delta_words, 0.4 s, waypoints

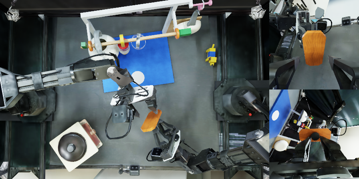R 70 661 -84, -67 -13 73, -35 -81 -47, 30. L 35 633 -45, 47 60 -65, -86 47 -19, 61. Camera 870, -1 100 6, 100 1 0

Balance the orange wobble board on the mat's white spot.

R left 1 up 5 away 2 cw 1 tipleft 1 close 12 L right 4 up 7 near 2 tipnear 1 ccw 1 tipright 1 open 1
